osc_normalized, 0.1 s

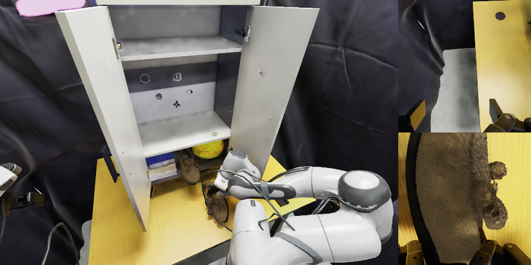R 354 -358 45, 11 24 -96, 9 96 25, 65. L 343 359 379, 45 0 -89, 0 -100 0, 88. Camera -163 -66 940, 75 -29 -60, -36 -93 0

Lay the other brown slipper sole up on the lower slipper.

[-0.007, 0.003, 0.014, -0.003, 0.006, 0.004, 0.43, -0.019, 0.003, 0.005, 0.001, 0.005, -0.019, -1.00]
